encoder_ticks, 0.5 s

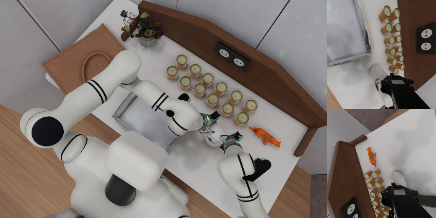R joints 28 99 69 120 30 -99 -24, 345 -176 163, 39 9 -92, -91 21 -37, 0. L joints -85 -106 145 83 -47 -69 -177, 366 -91 164, 41 -25 -87, 86 -20 46, 0. Camera 76 -66 1118, 22 17 -96, 59 -81 -1
2369,3172,2836,3408,2393,924,1773,0,1079,837,3695,2990,1517,1263,37,0

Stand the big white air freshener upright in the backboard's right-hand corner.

2393,3174,2860,3371,2424,944,1755,0,1071,833,3673,2949,1484,1301,84,0
